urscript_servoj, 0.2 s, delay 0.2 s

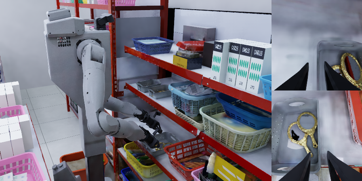R joints 21 -53 30 104 -59 -8 -20, 389 -291 100, 69 18 -70, 11 -98 -14, 32. L joints 4 6 -46 -81 47 13 -48, 509 -79 94, 71 -4 -70, 11 -98 17, 30. Camera -302 -1632 1050, 35 87 -34, 93 -37 0
servoj([0.3589, -0.9255, 0.5192, 1.8217, -1.0319, -0.1384, -0.3424]) # right
rq_move(163) # right
servoj([0.0678, 0.1034, -0.8080, -1.4194, 0.8218, 0.2350, -0.8331]) # left
rq_move(169) # left

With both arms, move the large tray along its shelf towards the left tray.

servoj([0.3135, -0.8762, 0.5471, 1.7348, -1.0026, -0.1271, -0.3021]) # right
rq_move(162) # right
servoj([0.0949, 0.0615, -0.7709, -1.3295, 0.8439, 0.3069, -0.7792]) # left
rq_move(165) # left
